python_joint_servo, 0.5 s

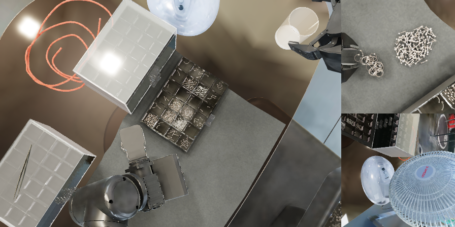R joints 81 -23 -23 -136 -26 4 5, 196 -349 234, 82 10 -56, 14 -99 4, 105. L joints -31 29 -75 -87 90 64 47, 261 98 15, 1 0 -100, -64 -77 0, 21. Camera 234 52 976, 9 -13 -99, -84 -55 0
right.servo_j([1.413, -0.400, -0.397, -2.380, -0.462, 0.073, 0.079])
right.gripper.move(0.105)
left.servo_j([-0.540, 0.507, -1.312, -1.511, 1.569, 1.121, 0.814])
left.gripper.move(0.021)

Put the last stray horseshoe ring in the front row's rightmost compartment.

left.servo_j([-0.545, 0.495, -1.316, -1.491, 1.559, 1.120, 0.799])
left.gripper.move(0.000)
